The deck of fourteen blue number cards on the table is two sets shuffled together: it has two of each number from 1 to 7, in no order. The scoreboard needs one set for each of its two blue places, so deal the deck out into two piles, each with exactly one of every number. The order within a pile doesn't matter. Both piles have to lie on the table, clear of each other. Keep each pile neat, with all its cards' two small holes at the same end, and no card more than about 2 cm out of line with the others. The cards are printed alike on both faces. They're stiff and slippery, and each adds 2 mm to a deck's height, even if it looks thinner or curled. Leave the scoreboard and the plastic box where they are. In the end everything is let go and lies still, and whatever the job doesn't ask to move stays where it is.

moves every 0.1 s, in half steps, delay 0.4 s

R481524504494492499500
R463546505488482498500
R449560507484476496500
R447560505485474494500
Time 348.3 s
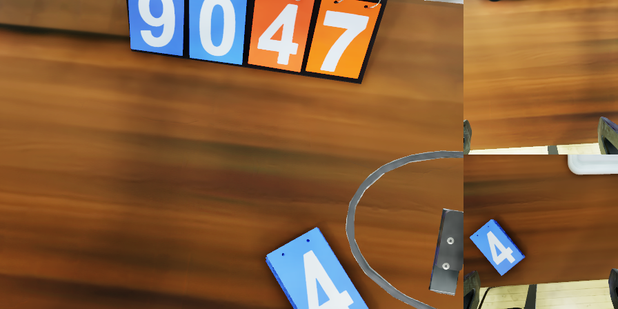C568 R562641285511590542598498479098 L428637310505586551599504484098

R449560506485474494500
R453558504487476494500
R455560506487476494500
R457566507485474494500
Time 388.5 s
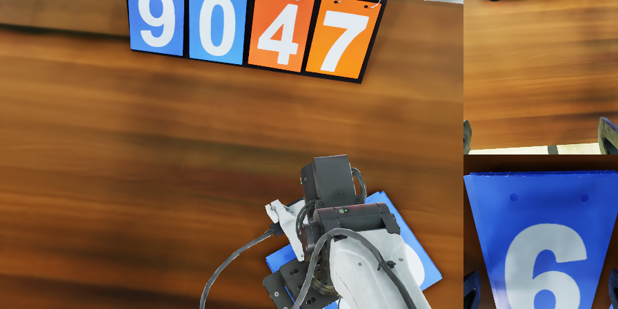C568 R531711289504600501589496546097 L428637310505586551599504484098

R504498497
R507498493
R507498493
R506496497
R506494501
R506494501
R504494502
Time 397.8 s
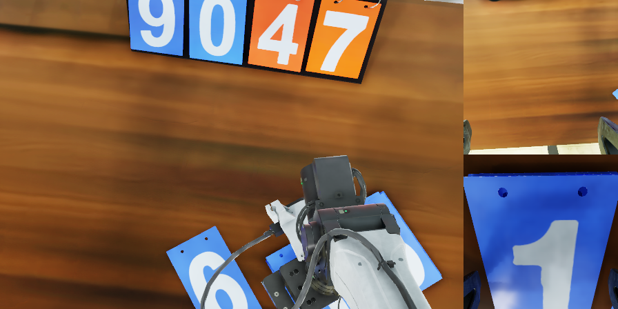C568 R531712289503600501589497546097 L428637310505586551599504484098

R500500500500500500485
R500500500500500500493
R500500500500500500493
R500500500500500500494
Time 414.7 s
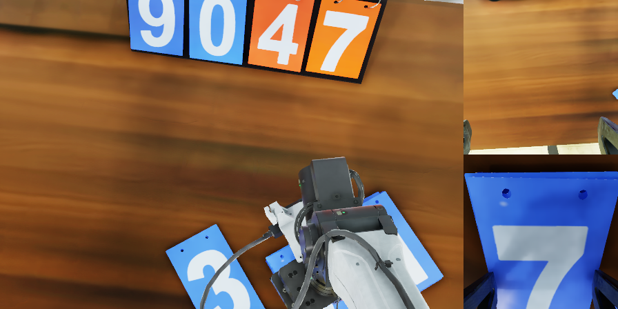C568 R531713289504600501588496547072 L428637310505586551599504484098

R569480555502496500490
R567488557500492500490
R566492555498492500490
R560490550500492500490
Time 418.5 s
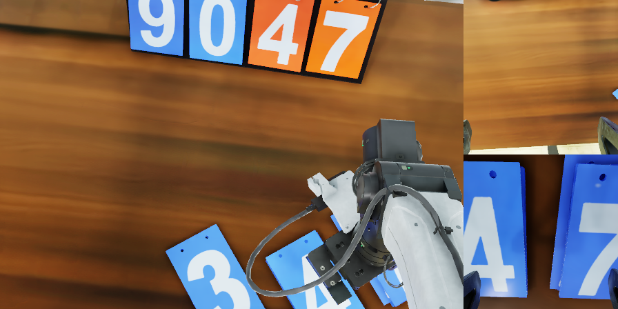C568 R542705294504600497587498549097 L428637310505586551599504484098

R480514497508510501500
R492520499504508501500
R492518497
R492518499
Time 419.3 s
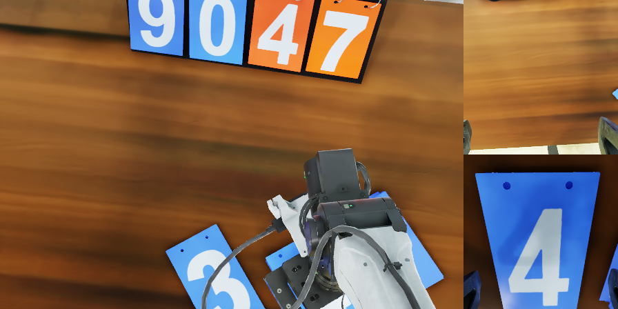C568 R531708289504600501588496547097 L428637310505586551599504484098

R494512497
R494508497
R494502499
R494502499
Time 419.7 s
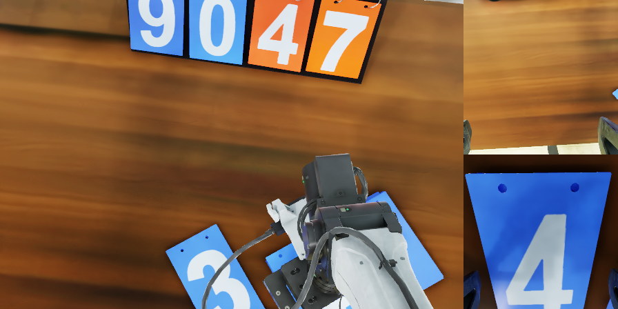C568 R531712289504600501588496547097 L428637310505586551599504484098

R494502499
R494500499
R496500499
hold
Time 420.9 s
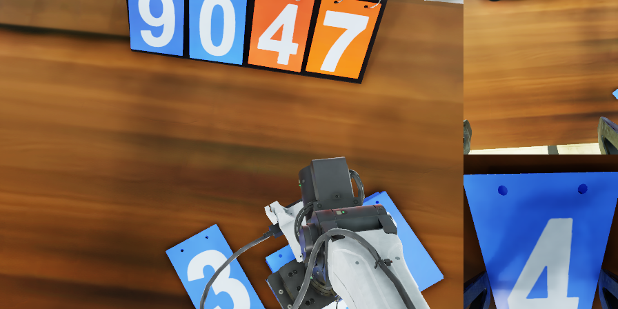C568 R531713289504600501589496546078 L428637310505586551599504484098

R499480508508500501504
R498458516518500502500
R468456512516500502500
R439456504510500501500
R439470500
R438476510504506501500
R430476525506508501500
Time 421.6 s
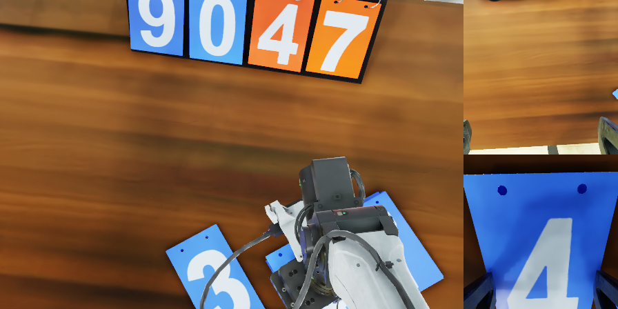C568 R530711289504600503589495546074 L428637310505586551599504484098

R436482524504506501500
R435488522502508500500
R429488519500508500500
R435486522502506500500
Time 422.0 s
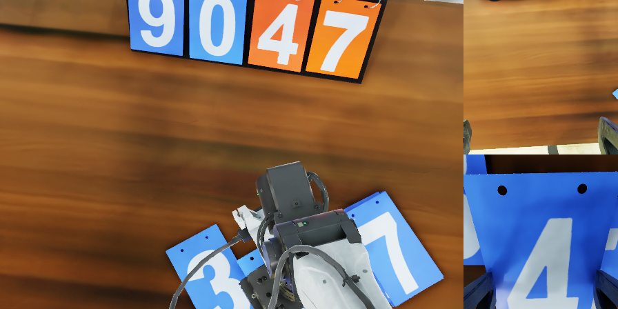C568 R519709287503600504588495548074 L428637310505586551599504484098

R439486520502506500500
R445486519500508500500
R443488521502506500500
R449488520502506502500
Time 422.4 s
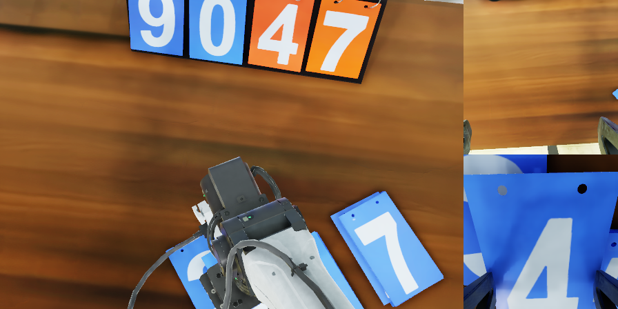C568 R508709288504600502587496548074 L428637310505586551599504484098

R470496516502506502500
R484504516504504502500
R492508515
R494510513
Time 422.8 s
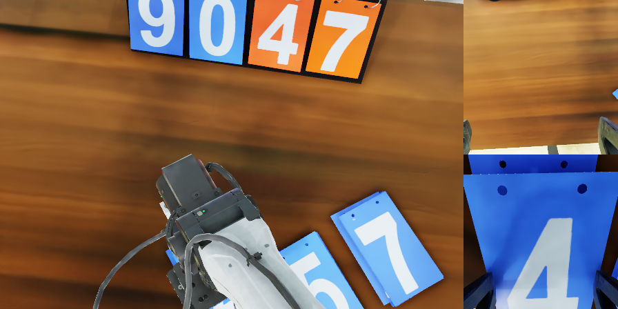C568 R499709289505600500588496548074 L428637310505586551599504484098

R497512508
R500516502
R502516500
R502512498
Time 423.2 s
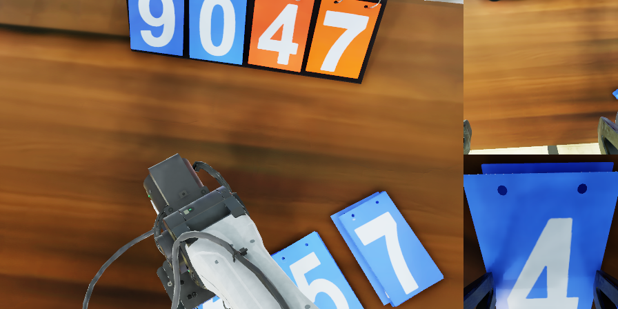C568 R497711290504600500589496546074 L428637310505586551599504484098

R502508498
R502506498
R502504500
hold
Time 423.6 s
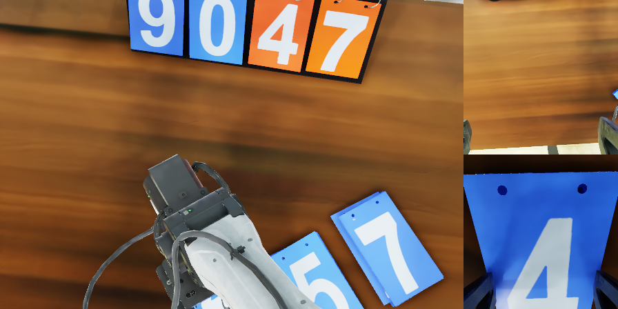C568 R496713291504600501589496546074 L428637310505586551599504484098

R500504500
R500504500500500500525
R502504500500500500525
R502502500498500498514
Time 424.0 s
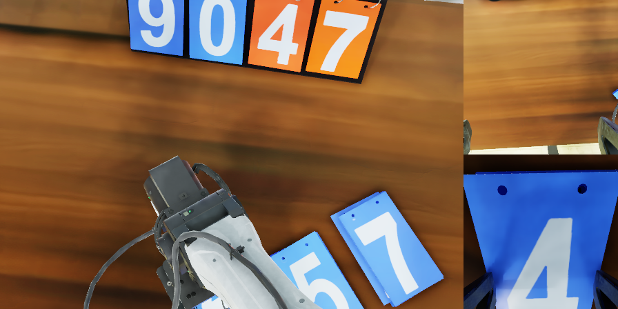C568 R496713291504600501589496546074 L428637310505586551599504484098

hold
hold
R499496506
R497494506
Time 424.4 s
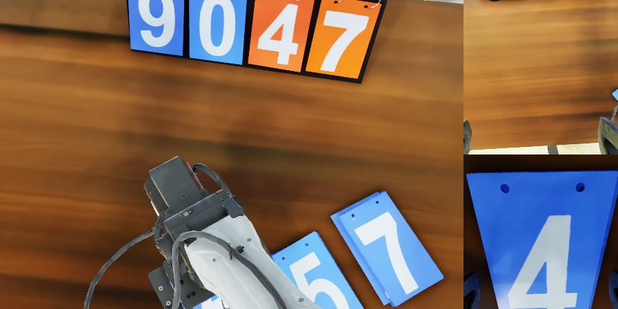C568 R496714291504600501589496546097 L428637310505586551599504484098

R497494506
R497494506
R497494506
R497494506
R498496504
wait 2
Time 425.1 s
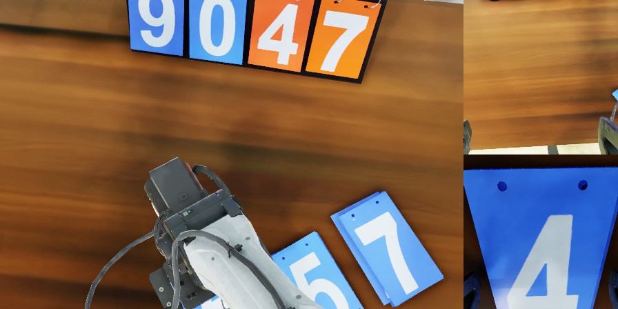C568 R496714290504600500589496546097 L428637310505586551599504484098

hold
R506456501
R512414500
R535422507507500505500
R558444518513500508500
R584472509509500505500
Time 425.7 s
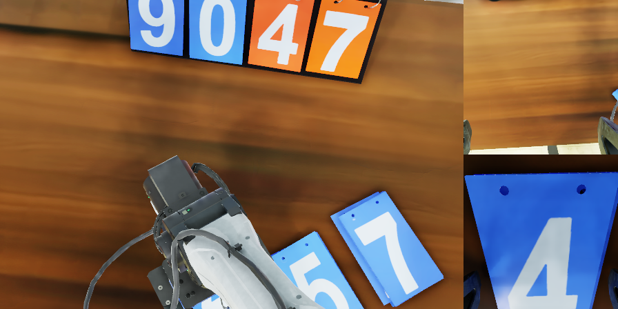C568 R496714290505600500589496546097 L428637310505586551599504484098

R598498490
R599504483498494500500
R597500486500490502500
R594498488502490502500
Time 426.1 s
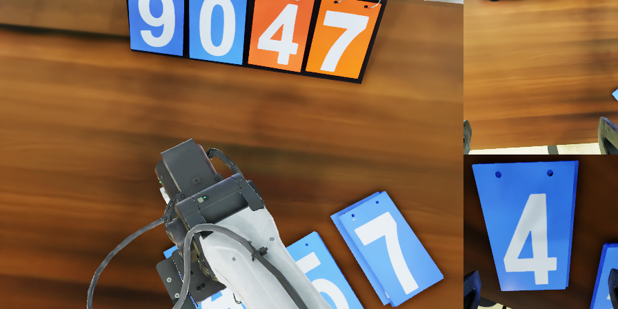C568 R501703291504600501590496544097 L428637310505586551599504484098

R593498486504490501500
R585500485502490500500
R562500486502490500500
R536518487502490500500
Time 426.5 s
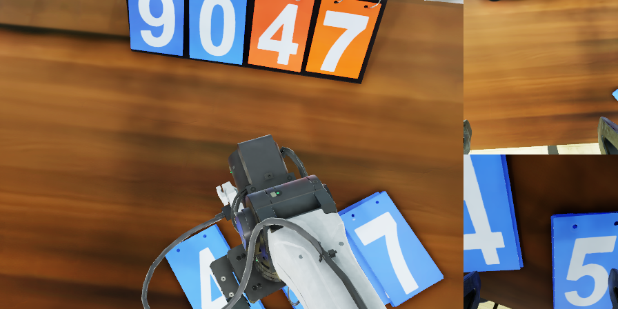C568 R517703291504600500591496542097 L428637310505586551599504484098

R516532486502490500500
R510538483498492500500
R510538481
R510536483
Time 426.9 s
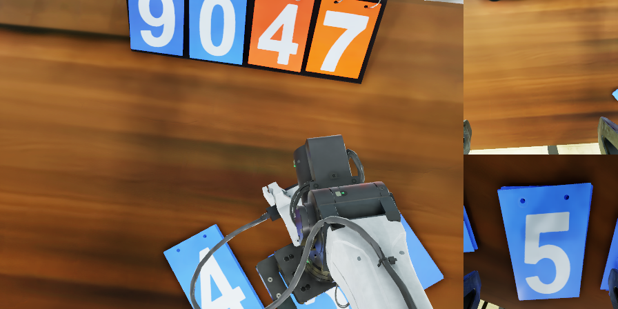C568 R529703291504600501590496543097 L428637310505586551599504484098

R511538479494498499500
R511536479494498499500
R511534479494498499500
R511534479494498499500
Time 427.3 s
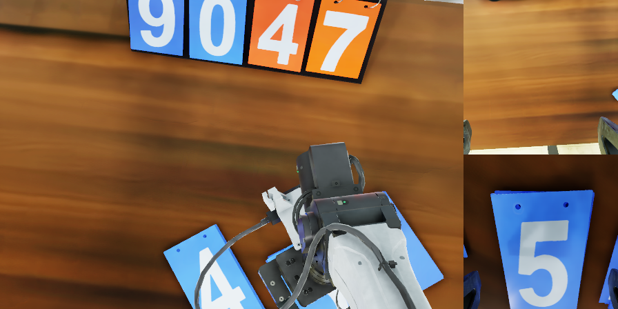C568 R529707291503600504589496545097 L428637310505586551599504484098

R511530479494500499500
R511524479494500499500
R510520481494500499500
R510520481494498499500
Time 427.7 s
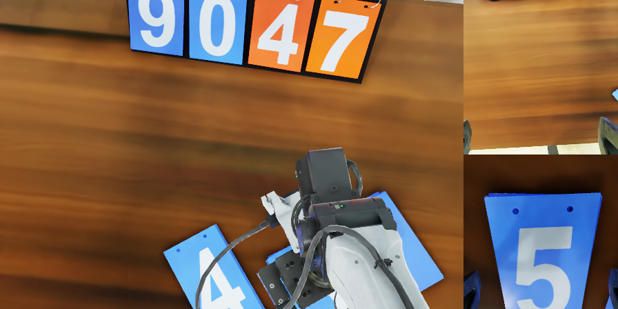C568 R529710291503600504589496546097 L428637310505586551599504484098

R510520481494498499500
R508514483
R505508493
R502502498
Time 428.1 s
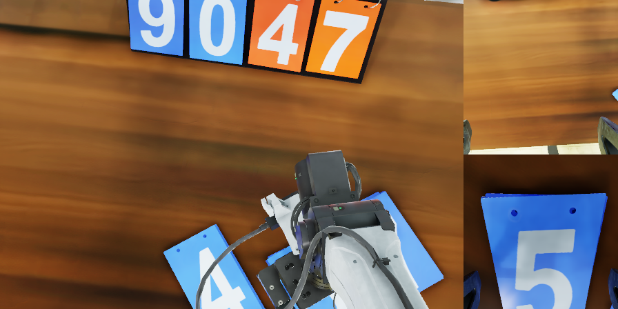C568 R529711291503600503589496546097 L428637310505586551599504484098

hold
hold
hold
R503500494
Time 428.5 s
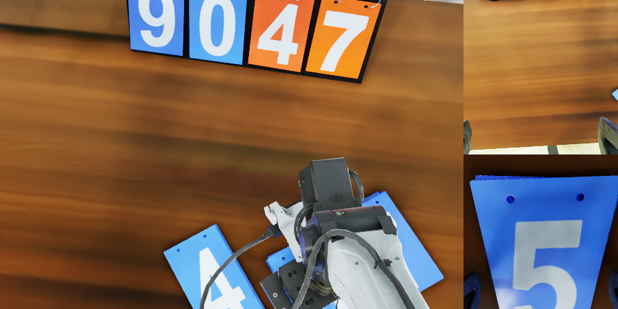C568 R531713289503600501589496546097 L428637310505586551599504484098

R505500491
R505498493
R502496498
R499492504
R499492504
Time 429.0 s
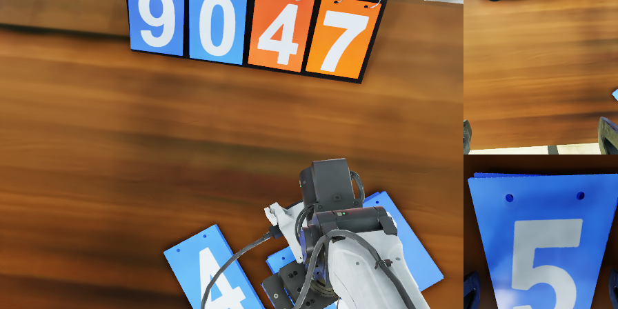C568 R531714288503600500588497546097 L428637310505586551599504484098

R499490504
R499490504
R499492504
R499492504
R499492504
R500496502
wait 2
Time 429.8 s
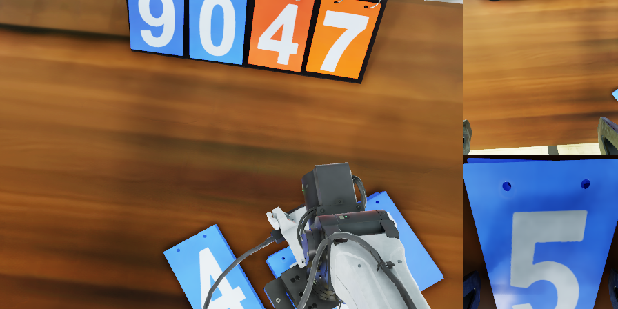C568 R531714287504600500588497546097 L428637310505586551599504484098

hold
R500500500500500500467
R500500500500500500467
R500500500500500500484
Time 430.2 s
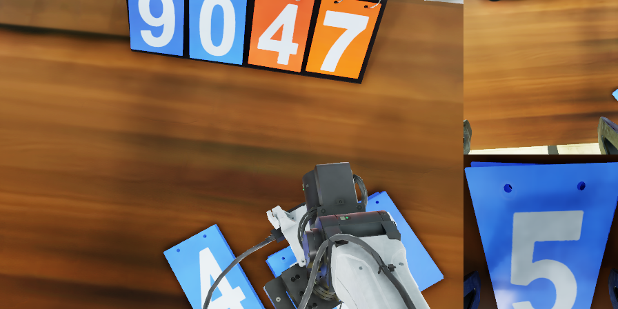C568 R531714287503600501588497546097 L428637310505586551599504484098

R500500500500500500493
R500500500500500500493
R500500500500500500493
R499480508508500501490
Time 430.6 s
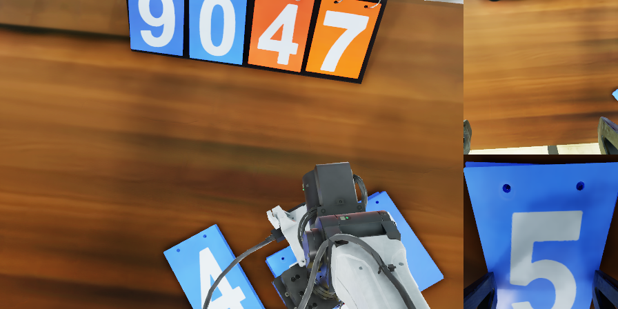C568 R531714288503600501588497546072 L428637310505586551599504484098

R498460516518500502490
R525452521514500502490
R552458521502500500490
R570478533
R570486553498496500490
